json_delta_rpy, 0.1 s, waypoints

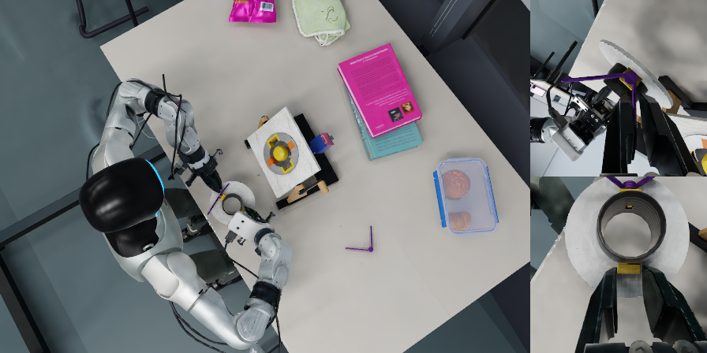R 207 -78 87, -7 78 -63, 90 33 30, 19. L 184 5 126, 7 -69 -72, 78 49 -39, 7. Camera 157 -260 1229, 12 20 -97, 85 -53 0

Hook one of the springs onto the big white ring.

{"right": {"position": {"x": 3.0, "y": -7.1, "z": -5.4}, "rotation": {"roll": -1.5, "pitch": 0.7, "yaw": -1.4}, "grip": 0.06}, "left": {"position": {"x": 0.8, "y": -0.8, "z": 0.0}, "rotation": {"roll": 0.0, "pitch": 0.5, "yaw": 0.2}, "grip": 0.15}}
